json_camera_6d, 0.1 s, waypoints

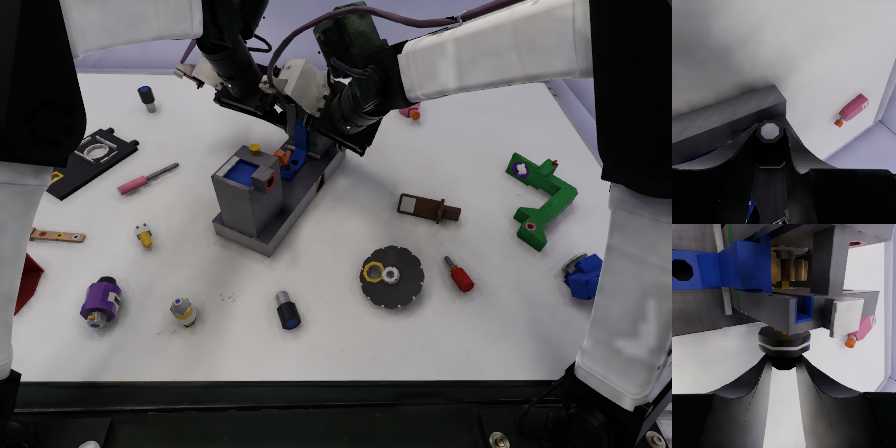R 26 -145 650, -26 -3 97, 39 -92 8, 24. L -96 -189 692, 16 24 96, 39 -90 16, 24. Camera 483, 3 -65 -76
{"right": {"position": [0.026, -0.145, 0.650], "rotation": [-0.884, -0.397, -0.248, 0.390, -0.917, 0.078], "gripper": 0.024}, "left": {"position": [-0.096, -0.189, 0.692], "rotation": [-0.905, -0.351, 0.242, 0.395, -0.904, 0.165], "gripper": 0.024}}

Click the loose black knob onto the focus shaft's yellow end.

{"right": {"position": [0.016, -0.148, 0.649], "rotation": [-0.882, -0.391, -0.264, 0.383, -0.920, 0.081], "gripper": 0.000}, "left": {"position": [-0.093, -0.174, 0.690], "rotation": [-0.881, -0.374, 0.288, 0.439, -0.874, 0.208], "gripper": 0.000}}
